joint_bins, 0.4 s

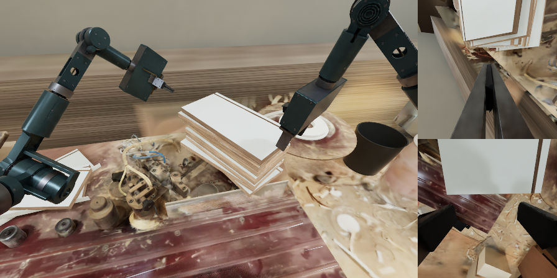R joints -8 66 43 -91 78 120 17, 504 -211 360, 13 12 -98, 69 -73 0, 80. L joints -152 -92 116 -70 -42 82 103, 774 146 361, 45 -58 -68, -46 50 -73, 0. Torso joints 56. Base. Camera 105 -1 684, 77 0 -64, 1 -100 0

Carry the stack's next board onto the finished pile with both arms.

128 128 128 128 128 128 128 255 128 128 128 128 128 128 128 0 128 128 122 124
